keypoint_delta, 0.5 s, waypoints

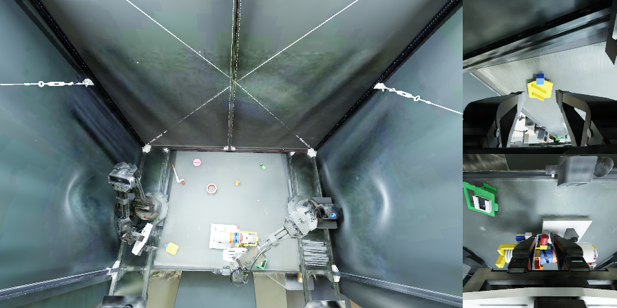R 67 1160 -19, -4 99 16, -100 -4 4, 25. L -369 1185 14, 47 87 -18, 36 0 93, 38. Camera 1252, 3 90 43, 100 -3 0

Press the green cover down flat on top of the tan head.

R497440493505499501496499500 L500500500502500504498500496
